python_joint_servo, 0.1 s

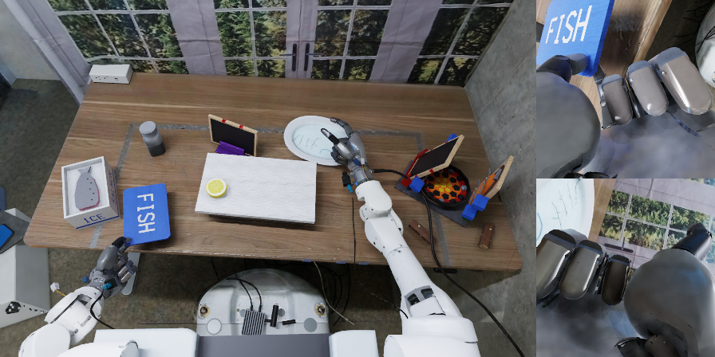R joints -47 -29 -22 -72 35 17 3, 664 -199 136, 49 86 9, -76 38 53, 95, tips -71 -105 234, -75 -221 233, -25 -143 134, -4 -144 128, 9 -151 122. L joints 106 13 -33 -135 -80 42 35, 337 366 70, 83 -54 -13, -9 9 -99, 4, tips -74 152 217, -73 163 217, -40 140 131, -21 144 128, -4 149 121. Camera -2 -2 986, 50 -2 -86, -1 -100 1
right.servo_j([-0.827, -0.510, -0.385, -1.253, 0.619, 0.293, 0.044])
right.gripper.move(0.095)
right.move_thumb(-0.071, -0.105, 0.234)
right.move_index(-0.075, -0.221, 0.233)
right.move_middle(-0.025, -0.143, 0.134)
right.move_ring(-0.004, -0.144, 0.128)
right.move_little(0.009, -0.151, 0.122)
left.servo_j([1.858, 0.230, -0.569, -2.348, -1.388, 0.736, 0.608])
left.gripper.move(0.004)
left.move_thumb(-0.074, 0.152, 0.217)
left.move_index(-0.073, 0.163, 0.217)
left.move_middle(-0.040, 0.140, 0.131)
left.move_ring(-0.021, 0.144, 0.128)
left.move_little(-0.004, 0.149, 0.121)

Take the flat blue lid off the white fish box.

left.servo_j([1.932, 0.193, -0.549, -2.316, -1.311, 0.683, 0.483])
left.gripper.move(0.000)
